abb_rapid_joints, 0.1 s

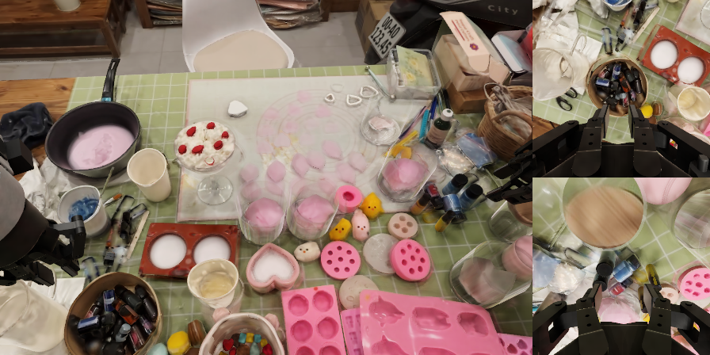R joints -9 10 -12 -133 29 145 36, 516 -460 142, 18 20 -96, -82 57 -3, 48. L joints 5 -31 -13 -154 -8 123 -68, 363 256 262, 0 0 -100, 36 -93 0, 24. Camera 186 0 721, 54 -4 -84, -7 -100 0
T_ROB_R: MoveAbsJ [-8.5,9.7,-11.6,-133.2,29.2,145.3,36.3], vmax, fine, tool0;
T_ROB_R: g_MoveTo 47.8;
T_ROB_L: MoveAbsJ [5.2,-30.9,-12.8,-153.9,-7.8,123.4,-67.6], vmax, fine, tool0;
T_ROB_L: g_MoveTo 23.5;

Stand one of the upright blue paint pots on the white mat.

T_ROB_R: MoveAbsJ [-9.8,12.4,-11.4,-131.3,33.8,145.4,34.7], vmax, fine, tool0;
T_ROB_R: g_MoveTo 48.0;
T_ROB_L: MoveAbsJ [5.2,-30.9,-12.8,-153.8,-7.7,123.4,-67.7], vmax, fine, tool0;
T_ROB_L: g_MoveTo 23.6;
